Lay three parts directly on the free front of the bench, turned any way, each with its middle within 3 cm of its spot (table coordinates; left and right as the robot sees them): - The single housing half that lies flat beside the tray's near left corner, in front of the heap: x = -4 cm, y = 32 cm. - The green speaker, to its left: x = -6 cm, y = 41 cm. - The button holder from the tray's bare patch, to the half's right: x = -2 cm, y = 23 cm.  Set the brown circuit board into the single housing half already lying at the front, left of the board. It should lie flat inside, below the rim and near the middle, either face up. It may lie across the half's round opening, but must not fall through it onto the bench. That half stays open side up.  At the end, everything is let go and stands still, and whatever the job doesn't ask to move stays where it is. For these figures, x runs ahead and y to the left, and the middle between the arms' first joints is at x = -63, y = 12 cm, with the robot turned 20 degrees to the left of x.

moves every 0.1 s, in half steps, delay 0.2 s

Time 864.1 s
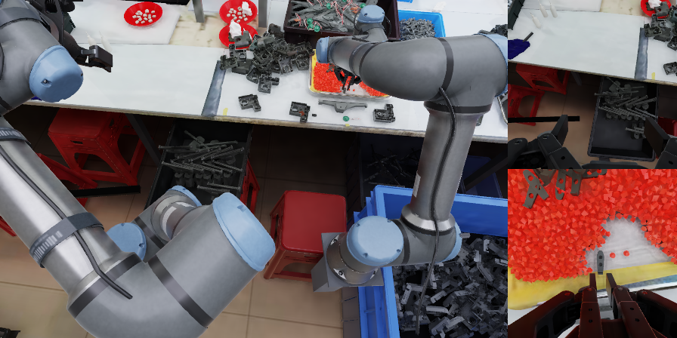C562 R587729469500600500597500477015 L400629388497587549600501503088

R508514515
R505514512500496500500
R503514508
R502514504
R502516501
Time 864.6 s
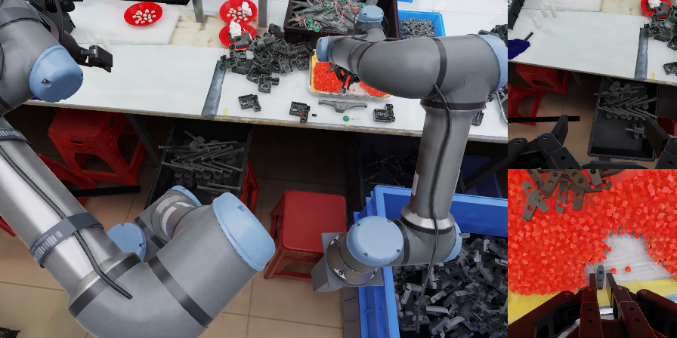C562 R589732472500600500598500480015 L400629388497587549600501503088

R503518500
R503516500
R501512498
R501508498
R501506498
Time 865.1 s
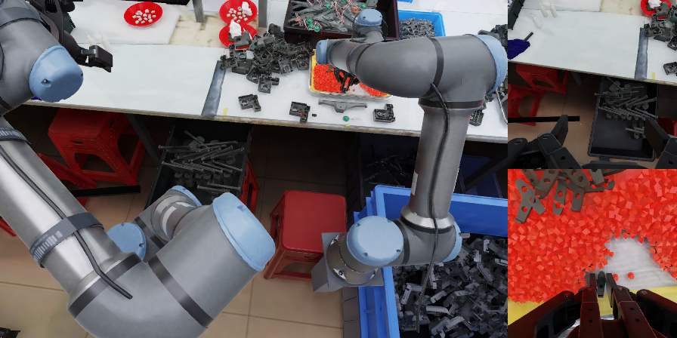C562 R589735472500600500598500480015 L400629388497587549600501503088

hold
hold
R500502500500500500485
R500502500500500500485
R500500500500500500486
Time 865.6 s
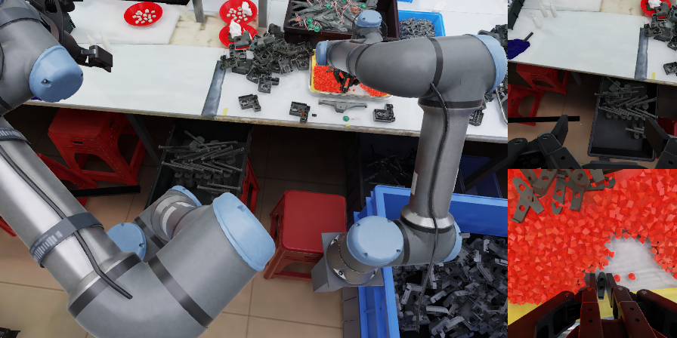C562 R589736472500600500598500480014 L400629388497587549600501503088

R501500498500500500490
R501496498500500500490
R501492498500500500490
R498474496
R494458495
R488450492
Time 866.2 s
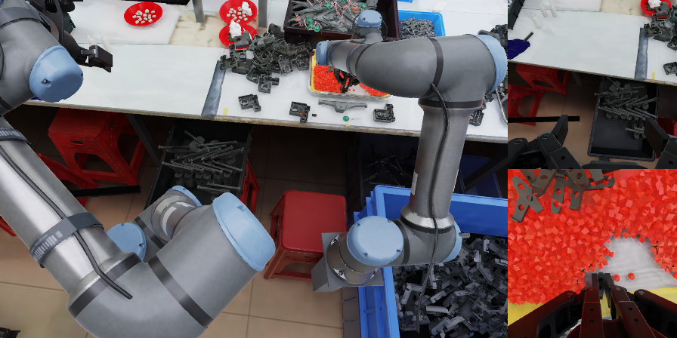C562 R589735472500600499598500480010 L400629388497587549600501503088

R484454491
R490470494
R494484498
R499496502
R499496502
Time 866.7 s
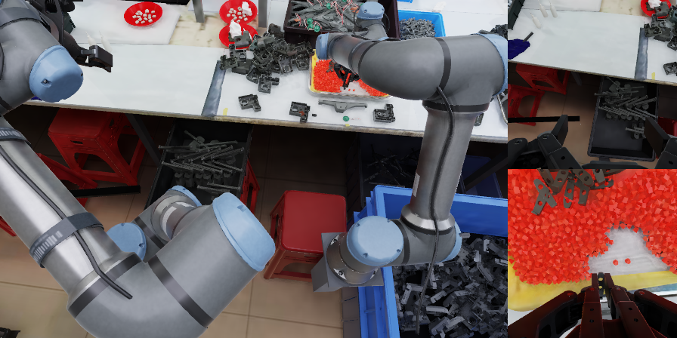C562 R587727470500600500598500480010 L400629388497587549600501503088

hold
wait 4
R464500498
R376504491
R265508469
R189512438
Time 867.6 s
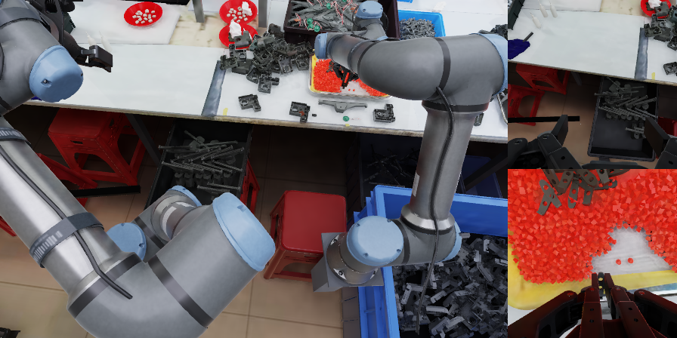C562 R580727470500600500598500480010 L400629388497587549600501503088

R288508449
R302508433
R318506423
R312506415
R417504458
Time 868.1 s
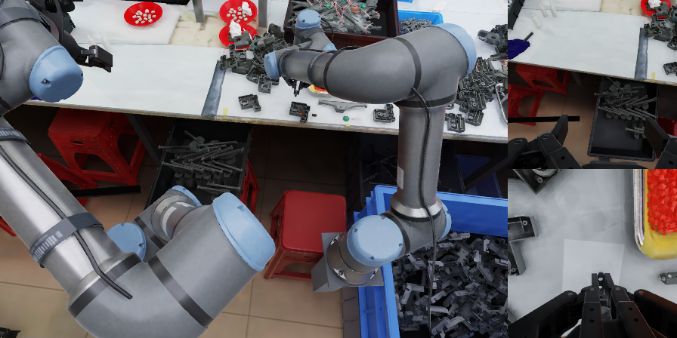C562 R531728459500600500598500480010 L400629388497587549600501503088

R482502490
hold
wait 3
R503514500
R500524500
R501528498
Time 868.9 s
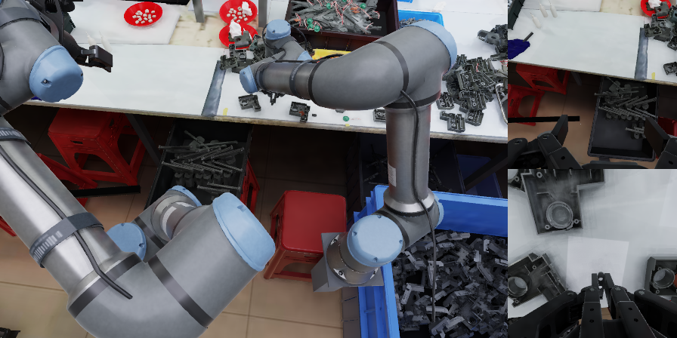C562 R514729451500600500598500480010 L400629388497587549600501503088

R501524498
R501522498
R501522498
R501518498
R501514498
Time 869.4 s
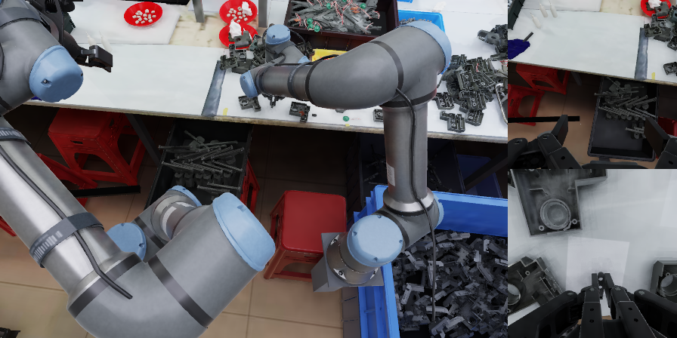C562 R514734451500600500598500480010 L400629388497587549600501503088

R500510500
R501508498
R501506498500500500514
R501504498500500500512
R501498498500500500512
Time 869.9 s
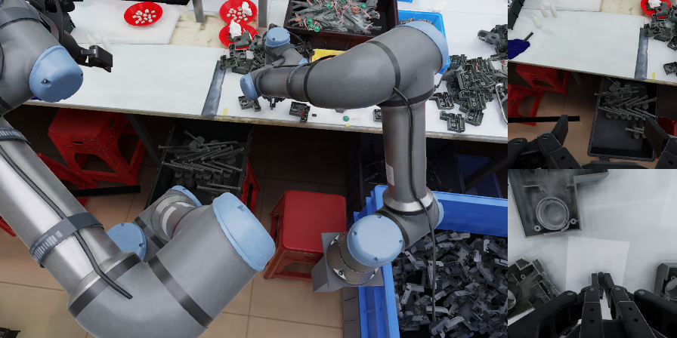C562 R514736451500600500598500480010 L400629388497587549600501503088

R501492498
R503476500
R506460500
R508450499
R513450498
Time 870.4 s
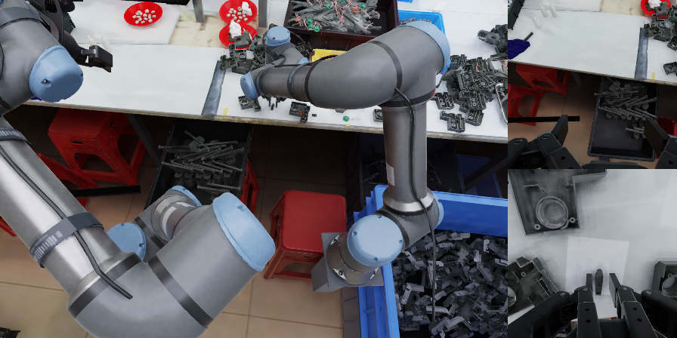C562 R514732451500600500598500480022 L400629388497587549600501503088

R508468499
R504486501
R499498502
hold
R533500499
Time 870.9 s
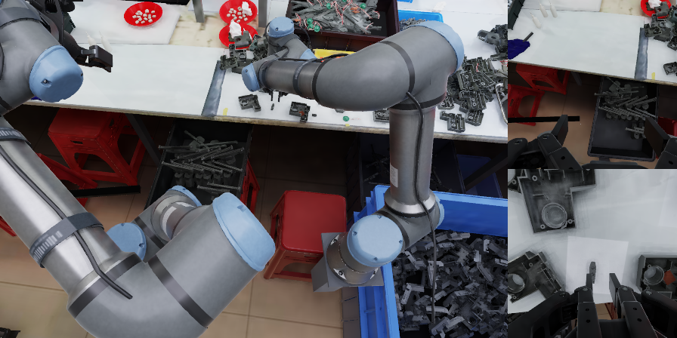C562 R516726450500600500598500480022 L400629388497587549600501503088

R619504494
R724508476
R794510447
R699506455
R687508436
R669510426
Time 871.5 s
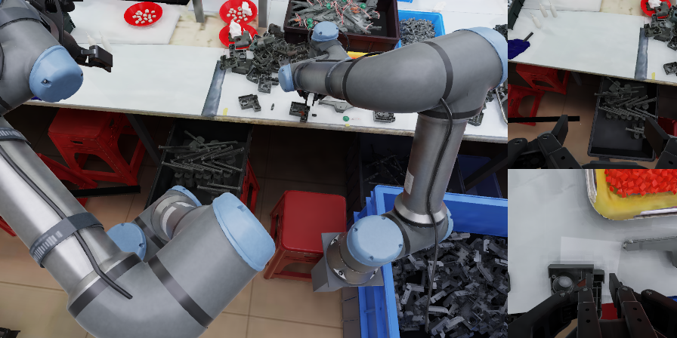C562 R560728443500600500598500480022 L400629388497587549600501503088

R673510419
R574504460
R516500490
hold
hold
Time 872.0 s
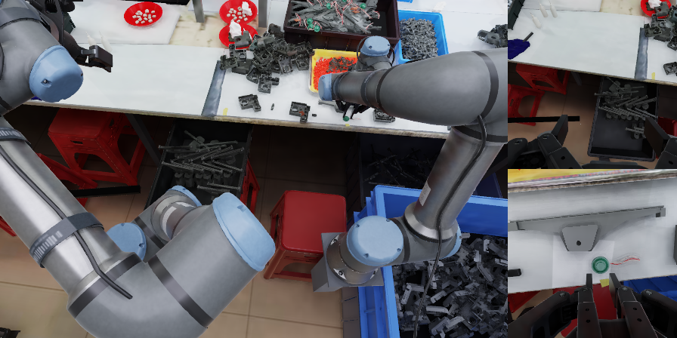C562 R585729432500600500598500480022 L400629388497587549600501503088

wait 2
R499500502500508500500
R499500502500522500500
R499500502500534500500
R497502500500544500500
R497502503500550500500
R496502505500556500500
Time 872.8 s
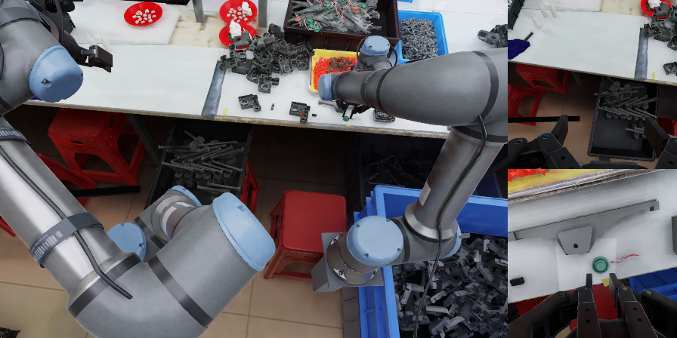C562 R584729433500600500593500463022 L400629388497587549600501503088

R497502503498558499500
R497502503498558499500
R497502503500558500500
R497502503500554500500
R497502503500548500500
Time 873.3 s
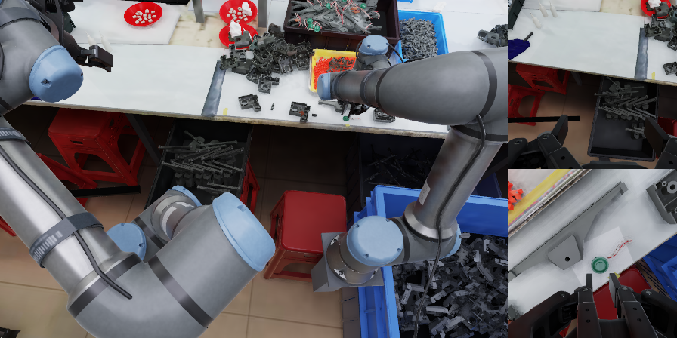C562 R583729434500600500567500426022 L400629388497587549600501503088

R499502502500540500500
R499502502500532500500
R500502500500520500500
R500502500498508499500
hold
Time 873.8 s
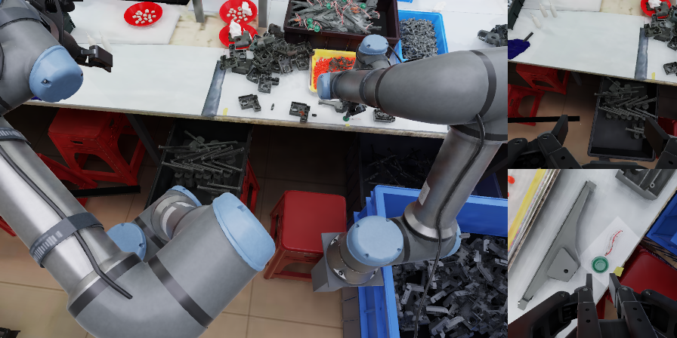C562 R583729434500600501541501409022 L400629388497587549600501503088

hold
hold
hold
R507504501
R515506505
R518508507
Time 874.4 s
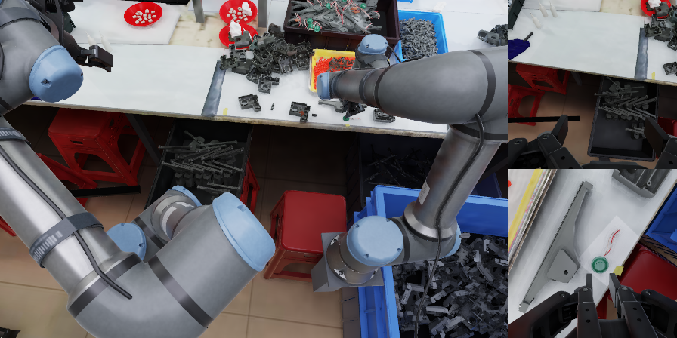C562 R583729434500600500541500409022 L400629388497587549600501503088

R515508507
R509514502
R504522501
R503524500
R503522500
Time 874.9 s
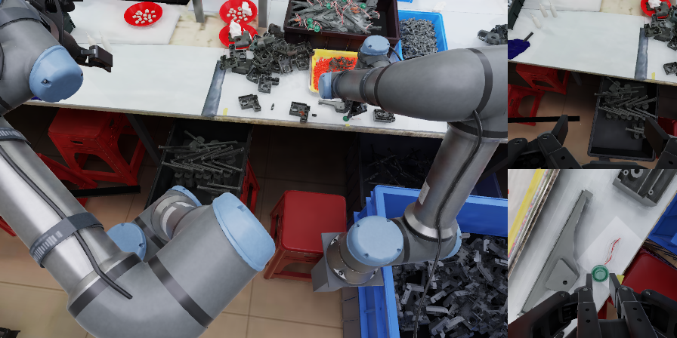C562 R585732435500600500541500409022 L400629388497587549600501503088

R501516498
R501512498
R501508498
R501506498
R501504498
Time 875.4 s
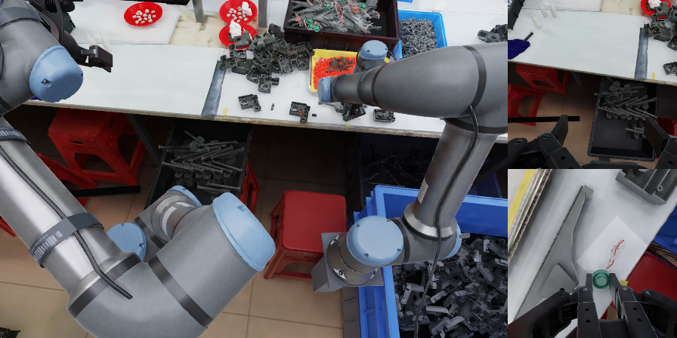C562 R585735435500600500541500409022 L400629388497587549600501503088

hold
R501500498500500500481
R501500498500500500481
R501500498500500500481
R501498498500500500487
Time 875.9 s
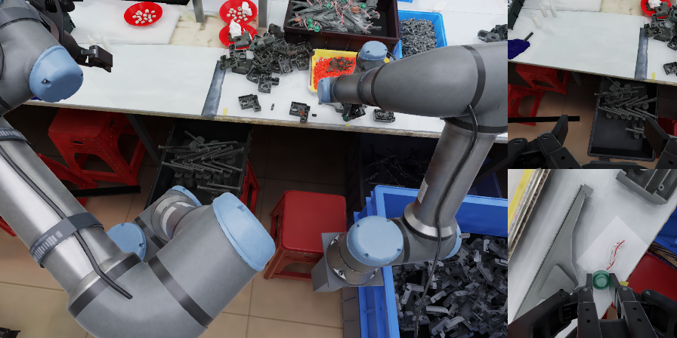C562 R585736435500600500541500409019 L400629388497587549600501503088

R501494498500500500487
R501488498500500500487
R497474500
R493460502
R487454502
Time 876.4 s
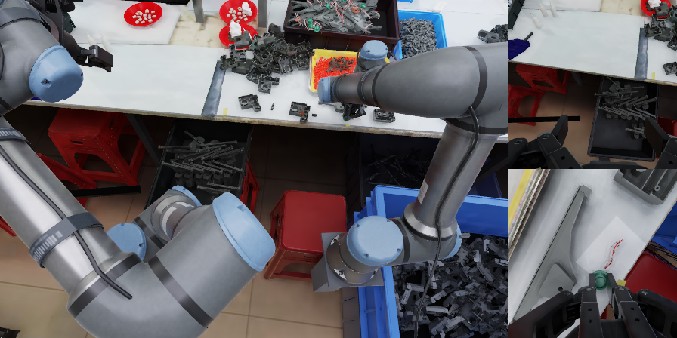C562 R586734435500600500541500409016 L400629388497587549600501503088

R483458501
R487474502
R493488502
hold
hold
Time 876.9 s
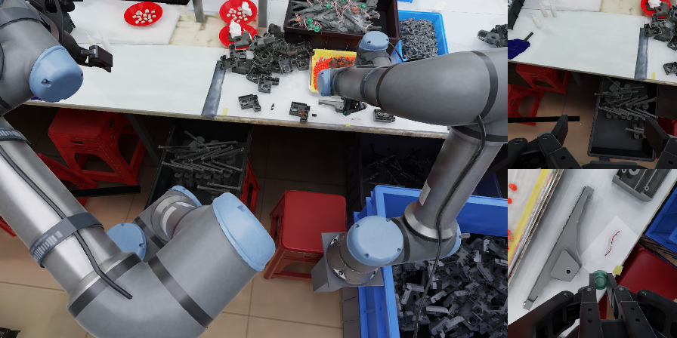C562 R583727435500600500541500409016 L400629388497587549600501503088

R478498516
R419496551500496500490
R333494593500492500490
R245496616500488500490
R313498576500492500490
R275502562500492500490
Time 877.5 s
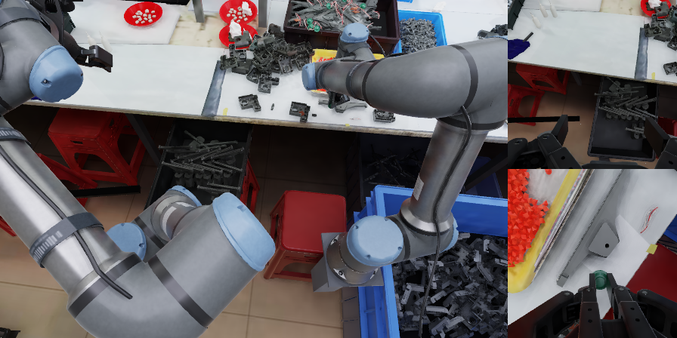C562 R558726449500600500545500410016 L400629388497587549600501503088

R222506544500490500490
R252506537500490500490
R261510505500490500490
R258510484500492500490
R283508485500492500490
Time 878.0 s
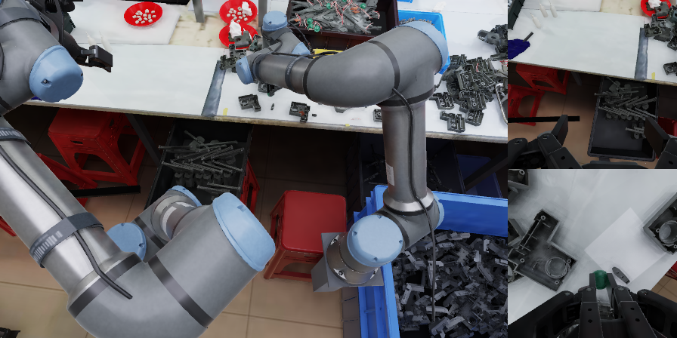C562 R508727459500600500550500414015 L400629388497587549600501503088

R345510475498494499490
R398508478
R413504481
R481502494
hold
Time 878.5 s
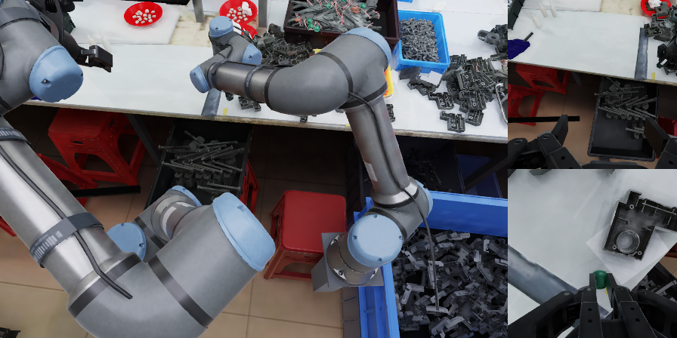C562 R468729454501600500555500416015 L400629388497587549600501503088

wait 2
R500512500
R500522500
R500526500
R501522498
R501520498
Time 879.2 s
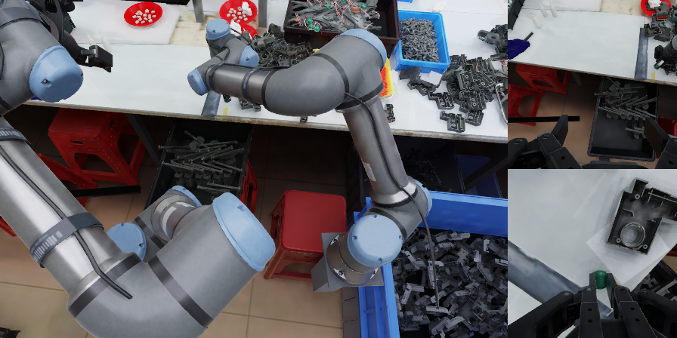C562 R467731454501600500555500416015 L400629388497587549600501503088

R501520498
R501516498
R501512498
R501508498
R500508500
